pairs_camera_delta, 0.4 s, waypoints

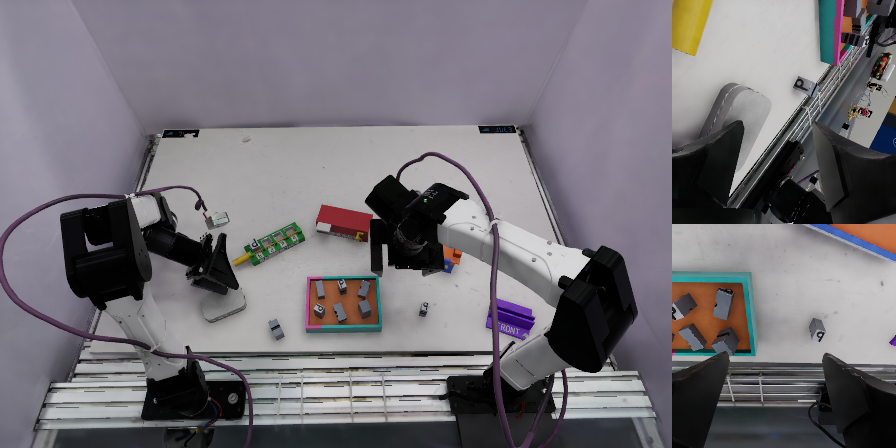R 135 92 832, 1 29 96, 100 -2 -1, 84. L -239 135 904, 80 41 43, 57 -29 -77, 66. Camera 881, -2 -56 -83

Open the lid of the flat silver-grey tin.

R: position x=+0 y=+0 z=+0 rotation rx=+0.0 ry=+0.1 rz=+0.0 | L: position x=-18 y=-3 z=-15 rotation rx=+17.7 ry=-10.1 rz=+44.6 grip=+13
